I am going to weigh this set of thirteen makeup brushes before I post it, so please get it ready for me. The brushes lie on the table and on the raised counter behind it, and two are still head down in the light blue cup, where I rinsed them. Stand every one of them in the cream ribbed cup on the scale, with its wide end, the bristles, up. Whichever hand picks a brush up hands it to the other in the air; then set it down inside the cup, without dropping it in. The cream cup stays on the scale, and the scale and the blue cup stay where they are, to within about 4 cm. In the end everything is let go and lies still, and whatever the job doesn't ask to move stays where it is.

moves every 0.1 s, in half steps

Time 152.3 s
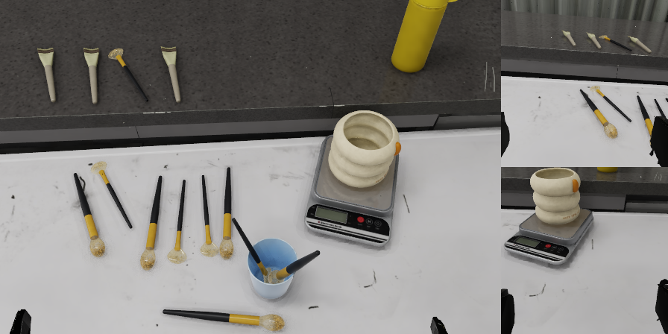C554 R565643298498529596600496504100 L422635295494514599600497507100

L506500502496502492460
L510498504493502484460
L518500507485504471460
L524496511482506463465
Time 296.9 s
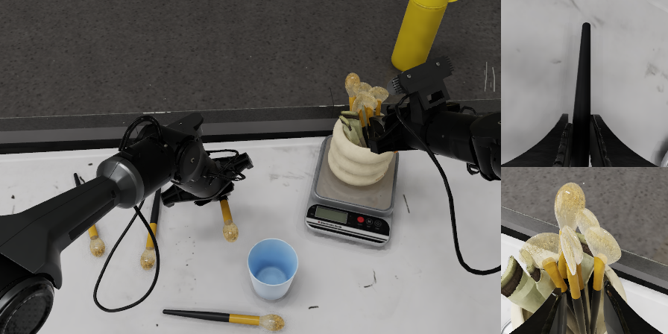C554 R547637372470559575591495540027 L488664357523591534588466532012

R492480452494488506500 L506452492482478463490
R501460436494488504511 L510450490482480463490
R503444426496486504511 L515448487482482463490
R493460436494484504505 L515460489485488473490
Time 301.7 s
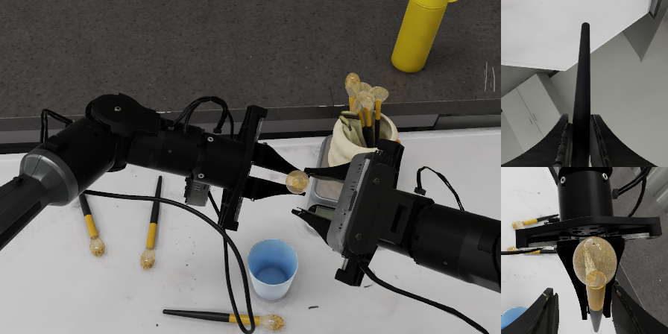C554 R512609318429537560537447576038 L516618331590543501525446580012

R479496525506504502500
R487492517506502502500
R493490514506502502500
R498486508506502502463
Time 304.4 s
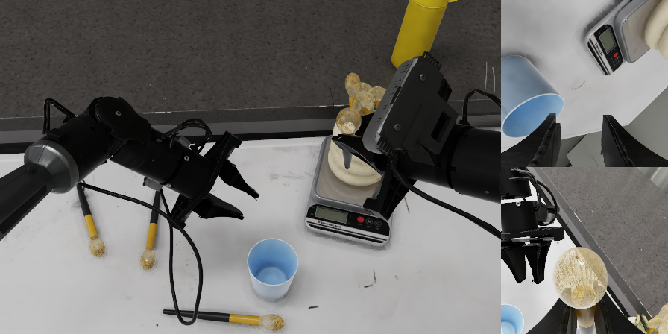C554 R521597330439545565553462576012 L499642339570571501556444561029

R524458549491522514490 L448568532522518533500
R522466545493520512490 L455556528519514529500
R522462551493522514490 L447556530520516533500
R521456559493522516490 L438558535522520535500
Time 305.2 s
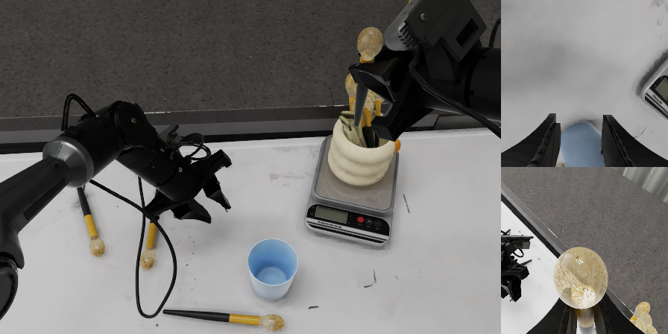C554 R525583343445544571569476568012 L486660345547588503581456538029

R530466587489528518490 L412538536524528545500
R538482590485528515490 L408528534522530545500
R542494590483528513490 L406518532520532547500
R548508586483528511490 L405508528518532549500
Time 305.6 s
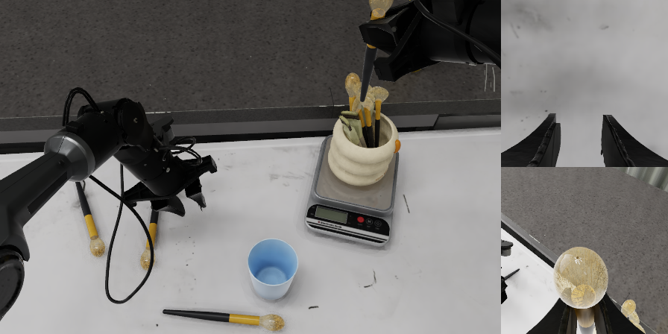C554 R529581356451550572578488562012 L476664350530595506593470522029

R549512576486526509490 L407502524514530547500
R539506556492520506490 L425498519512522539500
R538502544496518506490 L433496517511518533500
R536498538498518504490 L439494513509516530500
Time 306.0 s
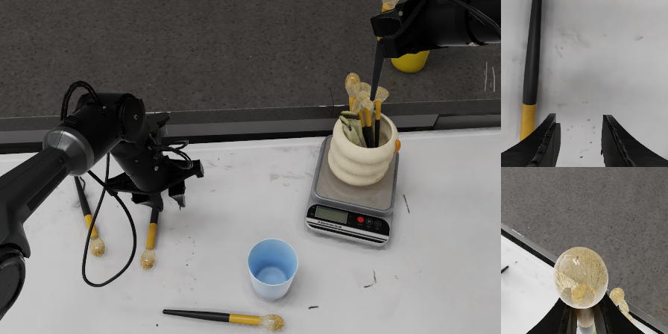C554 R534586364457556570583495556012 L468664351517598506598483512029

R538496536500518504490 L443492513509516528500
R534494534502516504490 L445492513509514526500
R527490527504512504490 L453492514507512522500
R525486523506512504490 L455494512507510520500
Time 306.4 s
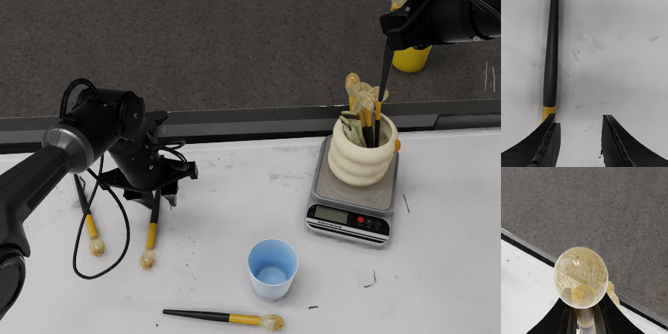C554 R538588367460559570585497552012 L465664351511599506599488507029

R525482519506512504490 L457496514507510520500
R527482519506514504490 L455498514507510522500
R527482519506514504490 L455498514507510522500
R527482521506514502490 L455500512507510522500
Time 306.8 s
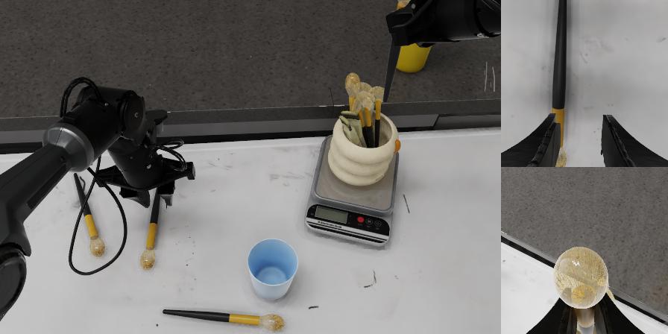C554 R540589369462561570587499549012 L463664352508600506600492504029

R523482519506512502490 L459498512507510520500
R519480515508510502490 L463498512507508518500
R515480513510508502490 L465498510505506516500
R514478511510508502490 L465498510505506516500
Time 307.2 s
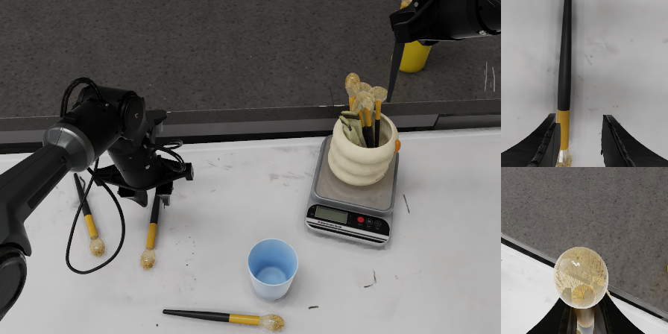C554 R541589370463562569588499547012 L462664352506600507600494503029

R512478511510506502490 L465498510505506516500
R512478511510506502490 L465496512507506514500
R510478510510506502490 L469496511505506512500
R508480508510504502490 L480498507504504510500
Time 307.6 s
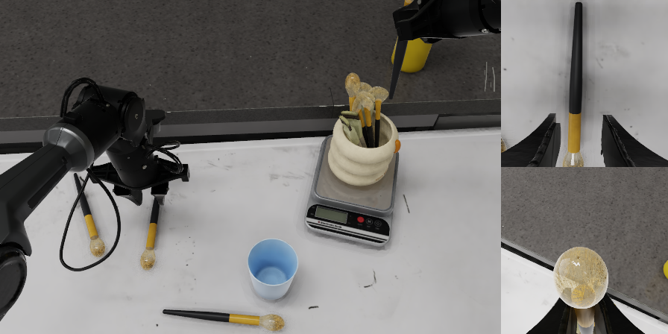C554 R542588371464561571589499546012 L459664352502600508600498501029

R504484506508504502490 L488498505504502506500
R502488502 L492496504
R498492498 L496498502
R498496496
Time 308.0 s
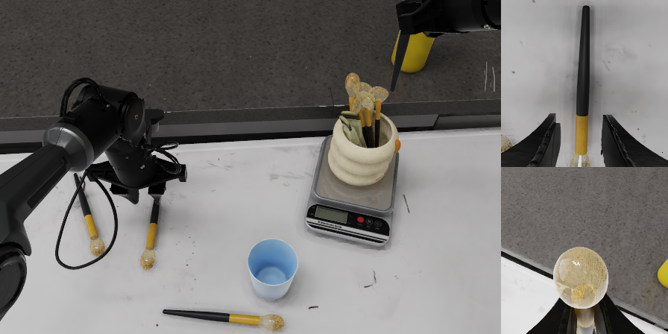C554 R543587372465559573590498544012 L458664353500600508600500500029

R498498496
hold
hold
hold
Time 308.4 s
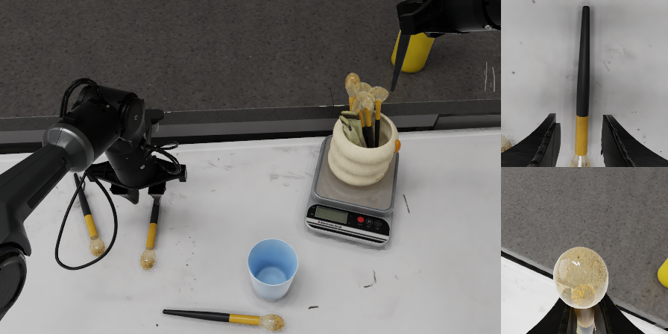C554 R543587371465559573590498544012 L458664353500600509600500500029

R498532502498500500508 L502522506
R500562504496500498500 L501546512
R498554504 L502544510
R498558504 L500550508
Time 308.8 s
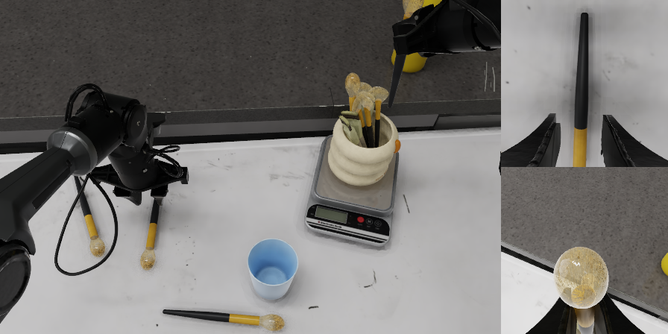C554 R544595372466561572590499543013 L458668354500599510600500500029

R496564502 L502552506
R496556502 L502544506
R496560504 L502542504
R496564502 L500540504
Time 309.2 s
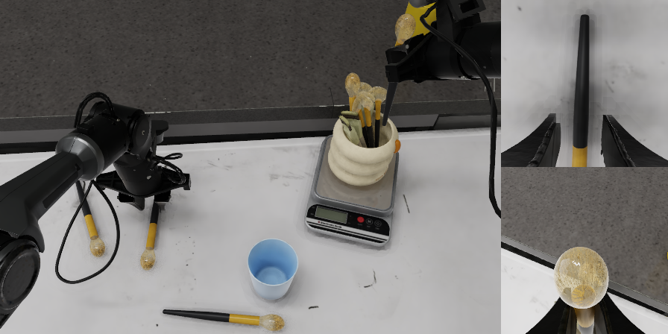C554 R544606372467560572590499543013 L458674355500599510600500500029

R496568500 L500538504
R496570500500496498500 L500534502
R496562500 L500530502
R494558500 L500526502
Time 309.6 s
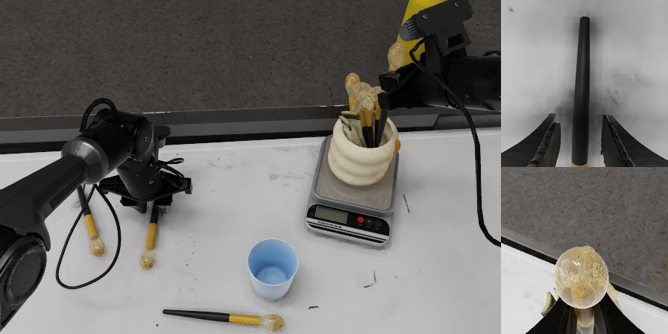C554 R544615372467560573590498543013 L458677356500599510600500500029

R494556500 L500520500498500500470
R494556500 L500516498498500500470
R492556500496496500500 L500512498498500500485
R492558498494496500500 L500512498498500500489
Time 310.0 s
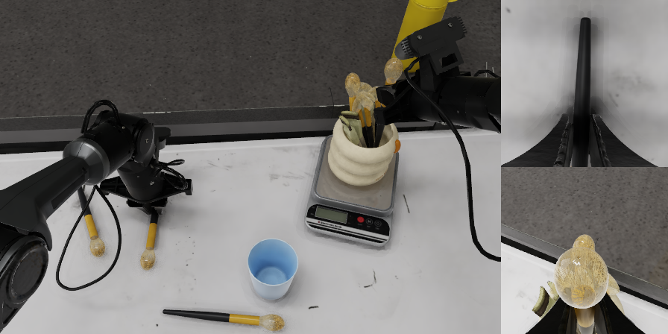C554 R545622372467558574591497542013 L458678356500599510600500500012

R490554498492494500500 L498484494498500500489
R490552496492494500500 L499456488498500502489
R488548495494492500500 L507436488504514506490
R488546493494492500500 L516420491510526510490
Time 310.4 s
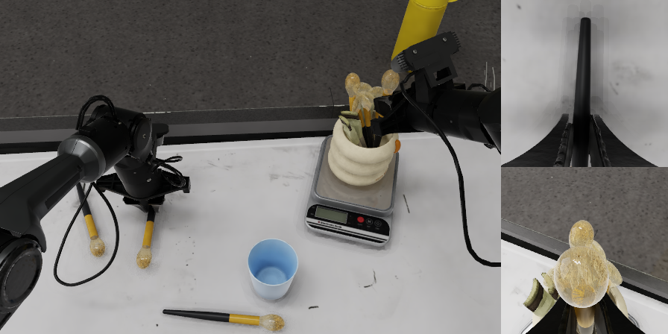C554 R545628372468558574591497542013 L458673355499599510600501498012

R488544493494492500500 L524426497513538515490
R486542493494494500500 L530438499515542519490
R486538493494492500500 L528454499513544521490
R486536493492492500500 L524462501513542523490
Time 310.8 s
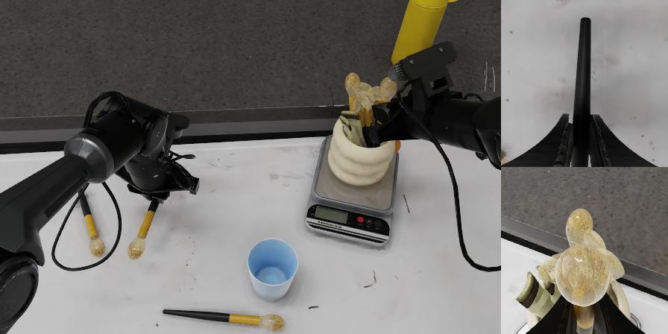C554 R545631372468558575591497541013 L461666355494598517597510478012

R484536493492490500500 L520468501511542525490
R484536491492492500500 L518472501511542525490
R484532491492490500515 L518476501509542526490
R484526491492490502515 L518480501509542526490
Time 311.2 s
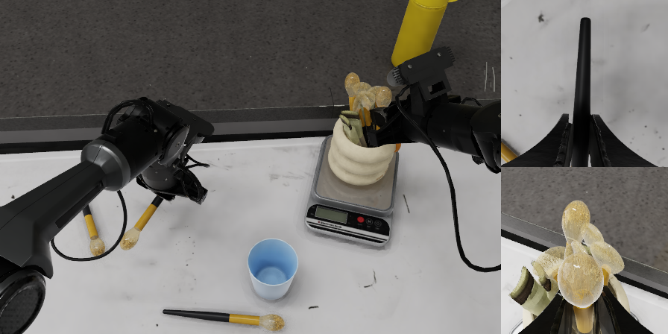C554 R545633373469558575591496541023 L465662355486596526586524454012

R491504474492490502508 L518482503509542528490
R500486458492490502500 L516482503509542528490
R507472444492490502511 L516484503509542528490
R509462436492488502511 L516484505509542528490
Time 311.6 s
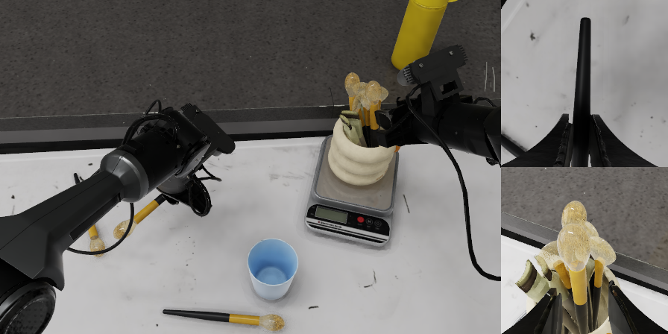C554 R548629369470558576592496540035 L467661354480593532568537437012

R491462434488482497505 L518484507509542528490
R477466435484476493500 L520482507509542530490
R457472438480472491500 L522482507509542530490
R445474441478470491500 L522484507509542530490
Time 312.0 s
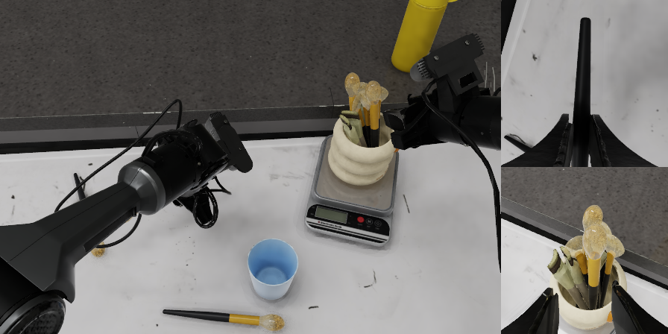C554 R547620360466561571588494547037 L470660354475589539546546424012

R435480441476472493500 L522486505509540530490
R431486441474472493500 L522486505509540532490
R433492441472474493500 L524484505509540532490
R433494443474476493500 L526482505509540532490
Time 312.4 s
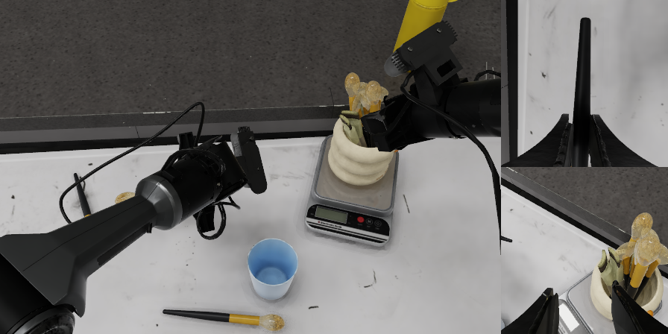C554 R536614353460568561581496558037 L474658354473584547520553418012

R433496443474478493500 L528482503508540534490
R432498445474478493500 L528482503508540534490
R432500451476478491500 L528482501510540535490
R432506455476478491500 L528482501510540535490
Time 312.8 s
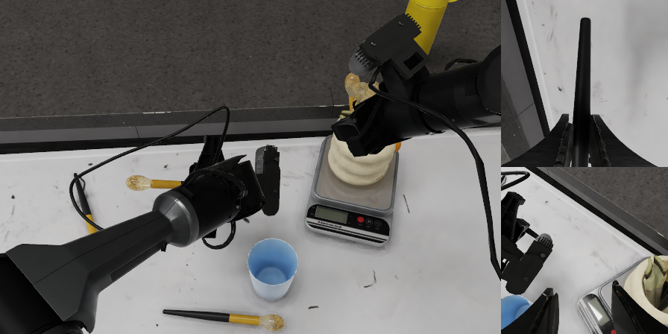C554 R525609345455573551574499567037 L478657354472578556493556417012

R430518465478480489500 L530478501510540535490
R427526473478482489500 L534472500512538535490
R433530479481486485500 L536468498512538535490
R439528481483488483500 L536464498514538535490
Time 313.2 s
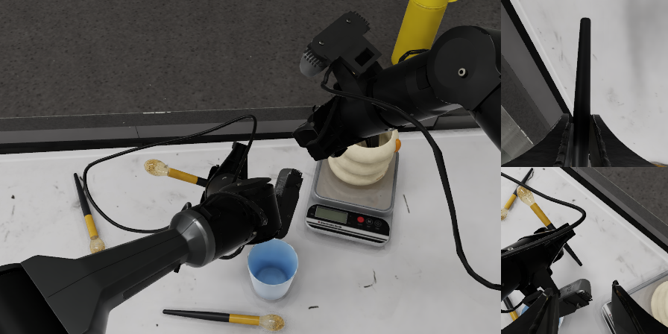C554 R514608342453577544569500573037 L484655353474573563469556423012

R465528486487492485500 L538462496514538535490
R486528491488496489500 L538458494516538535490
R500528494488498491500 L540452492518538535490
R504528496490498492500 L543448490520538535490
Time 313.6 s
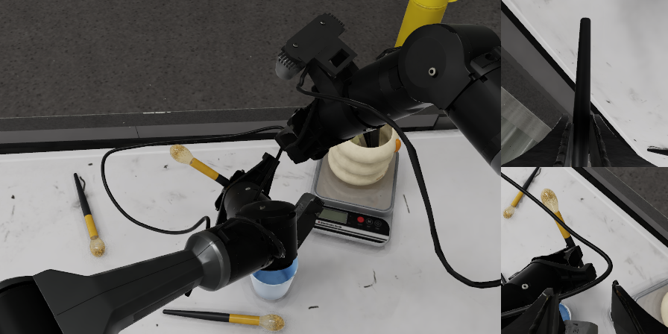C554 R509608340454579542567500574037 L491652351478567571444551435012

R504526496490496492500 L545444488520536533490
R504526496490496492500 L547442486520536533490
R504522496492496492500 L547438486522536533490
R504514496496498496500 L547436484525536531490
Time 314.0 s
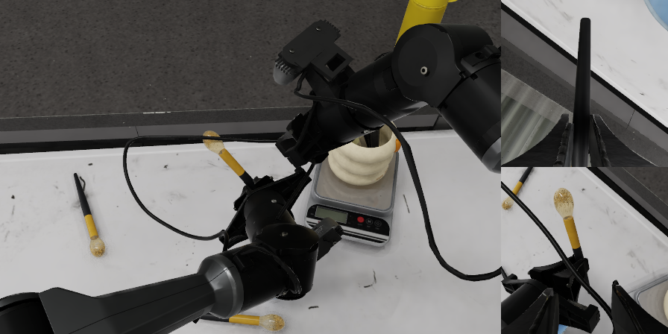C554 R509611340456581538567501575037 L499647348485559579424544453012

R502506498 L530448491521524523490
L526450491521520521490
L524450491521518521490
L524450491521518521490
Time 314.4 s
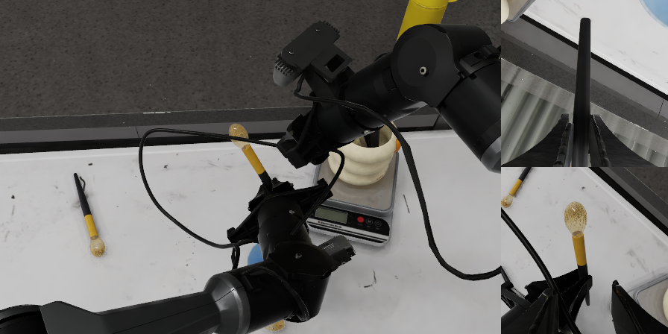C554 R509611340457582538566500575037 L506642345492553585412537469012

L520452493519516517490
L516454495519512515490
L512456497517510513490
L510458498517508513490
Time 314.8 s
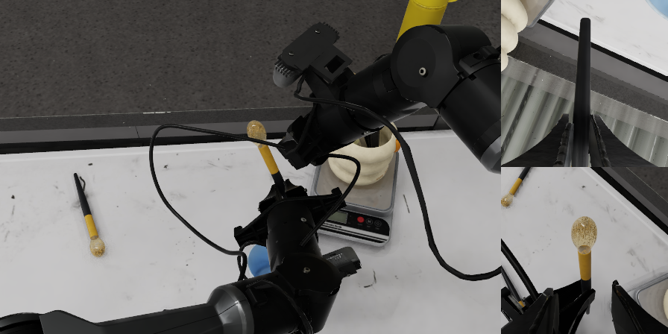C554 R510612340457582538566500575037 L509640343497549587408533478012

L504462500516504511490
L504462500516504509490
L506460500518506509490
L506460500518506511490
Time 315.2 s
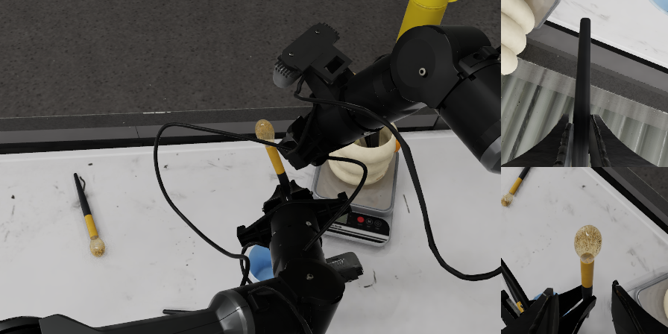C554 R510612340457582538566500575037 L511639342499548588406530482012

L504462502516504509490
L500464504514500507490
L498466506514498505490
L496466506514498503490
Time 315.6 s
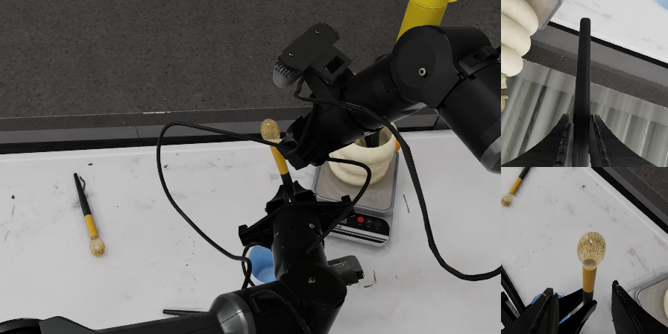C554 R510612340457582538566500575037 L512638342500547588405528485012

L496466506514498503490
L496466506514498503490
L494472506512496501490
L494480506508496500490
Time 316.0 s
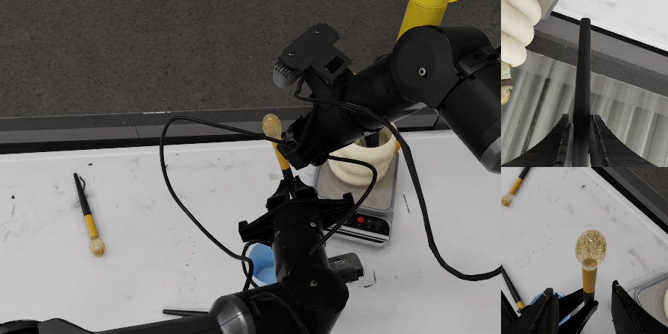C554 R510612340457582538566500575037 L512635343499543590405528486012

L496488504
L498492502
L500496500
hold
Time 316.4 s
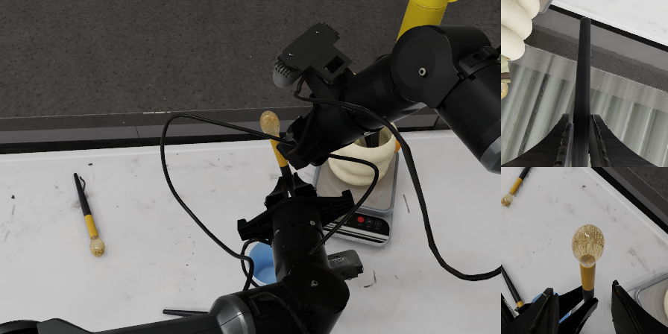C554 R510612340457582538566500575037 L511634343499542591405528486012

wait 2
R490516508
R479532517
R473540523
R471544523
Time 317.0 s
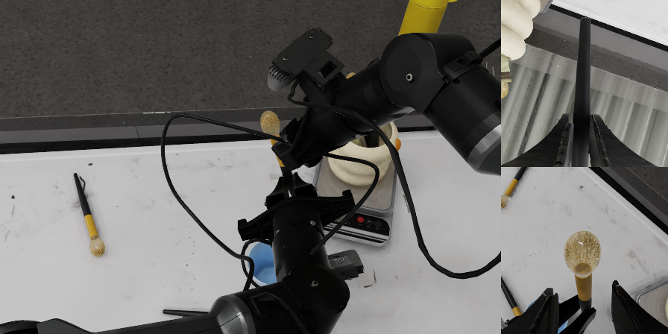C554 R508616342457582538567500574037 L511634343499542591405528486012

R475538517
R477530513
R484520509
R488512507
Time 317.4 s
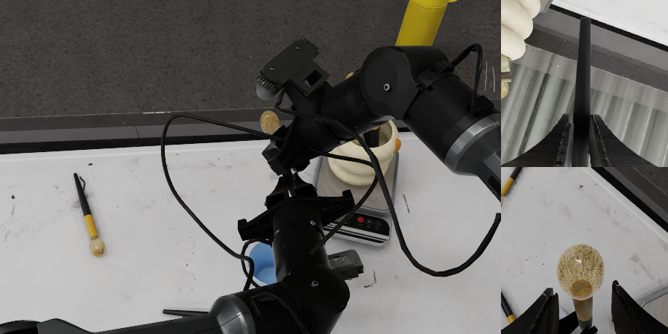C554 R505621344457582538567501574037 L511634343499542591405528486012

R492508504502498500463
R492504502502498500463
R494502502502498500479
R494502502502500500489
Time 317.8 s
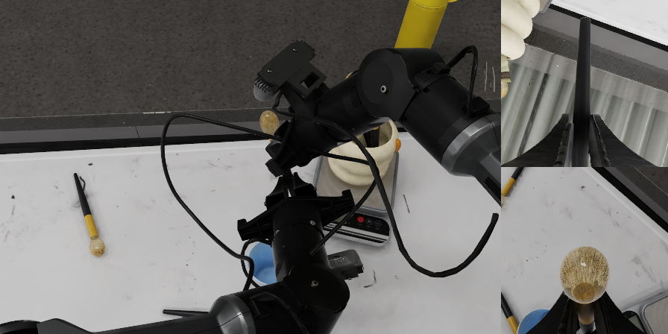C554 R505621344457582538566501575013 L511634343498542591405528485012

R494502502502500500489
R496502502502500500489
R498502504
hold
L502498500500500500519
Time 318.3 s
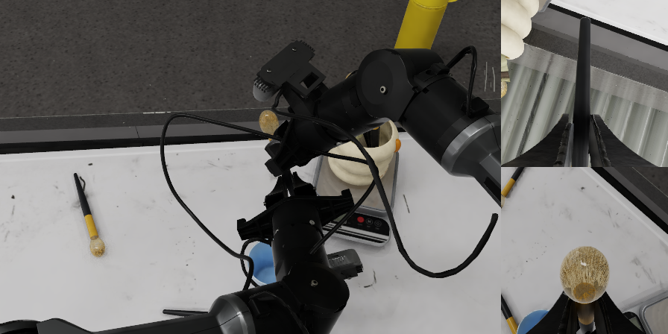C554 R504621344456582538566500575013 L511634343498542591405528485014

L502498498500500500519
L501488474500500500514
L498482454
R518484507498504502490 L481492443488492495500
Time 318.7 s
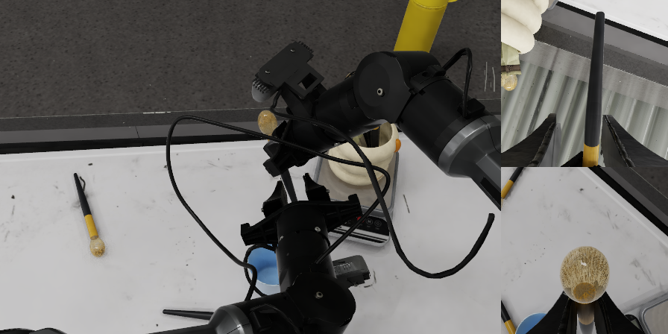C554 R504622345456581539566500575013 L513630339500541591405530487029

R535472518496510506490 L461514442476486493500
R543456518496512510490 L444540459466480488500
R547448514495512512490 L437558473461476488500
R542440506497512512490 L439566481459474486500
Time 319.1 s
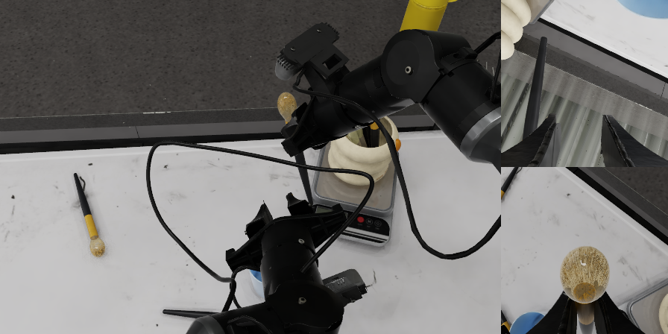C554 R510617349456580541571503570013 L506633331495555584410534472029

R538432502501510514490 L439568485457474486500
R536424502505510512490 L441568483457474484500
R536420502507510512490 L447568480457476484500
R536420502509510512490 L455566476459476480500
